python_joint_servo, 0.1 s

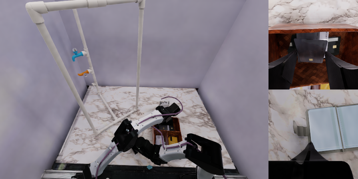R joints 68 105 42 34 14 6, 196 95 30, 53 70 -48, 79 -61 0, 0. L joints -56 141 130 -53 -18 -52, 336 -149 67, 49 -18 -85, -5 -98 18, 53. Camera -85 68 834, 71 0 -71, 2 -100 1
right.servo_j([1.190, 1.835, 0.725, 0.602, 0.239, 0.112])
right.gripper.move(0.000)
left.servo_j([-0.978, 2.453, 2.276, -0.930, -0.308, -0.907])
left.gripper.move(0.053)

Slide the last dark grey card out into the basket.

right.servo_j([1.188, 1.853, 0.711, 0.534, 0.229, 0.111])
left.servo_j([-0.986, 2.451, 2.234, -0.886, -0.335, -0.891])
left.gripper.move(0.048)
